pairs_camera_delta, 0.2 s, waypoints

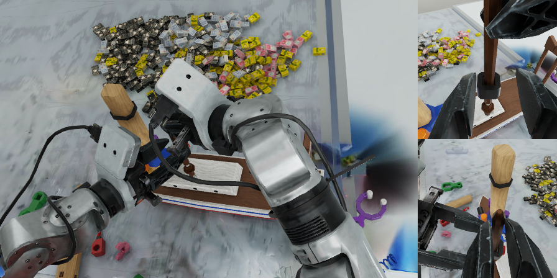R -54 -22 580, -67 -6 74, 51 -76 40, 10. L -53 15 612, 67 -52 53, 74 44 -51, 33. Camera 717, -21 -55 -81

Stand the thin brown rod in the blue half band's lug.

R: position x=+0 y=+0 z=+0 rotation rx=+0.0 ry=+0.1 rz=+0.0 grip=-10 | L: position x=+2 y=-3 z=+5 rotation rx=+0.2 ry=-0.6 rz=-0.2 grip=+1
